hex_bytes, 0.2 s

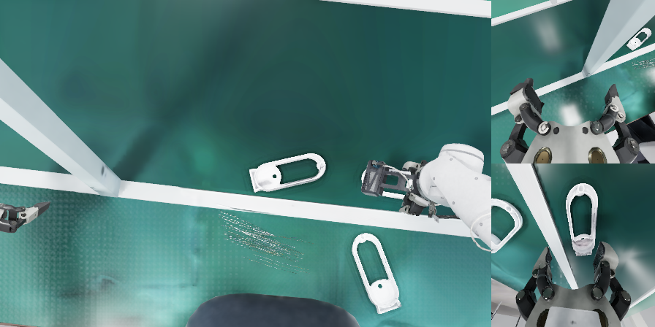R 348 1245 239, -8 99 8, 28 -6 96, 85. L -413 1061 213, 38 61 70, 88 -1 -47, 121. Camera 1312, 0 97 23, 100 0 0

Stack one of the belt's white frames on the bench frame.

80784F80B8277B07C64B2800800800800800800000
